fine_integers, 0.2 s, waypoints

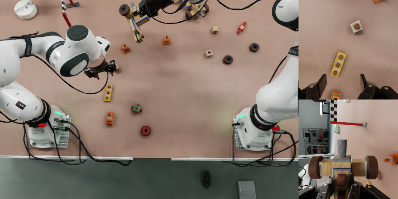R 448 68 255, -33 86 -39, 15 -36 -92, 32. L 170 218 167, 1 -8 -100, 26 -96 8, 66. Camera -264 -1 1123, 31 1 -95, 1 -100 0
44793,6800,25538,-19454,-3716,2351,3177,16973,21848,16679,30382,3972,-72,6571

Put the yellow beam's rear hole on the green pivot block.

44786,6779,25538,-19452,-3727,2343,0,13828,22932,12201,31227,-1065,107,6524
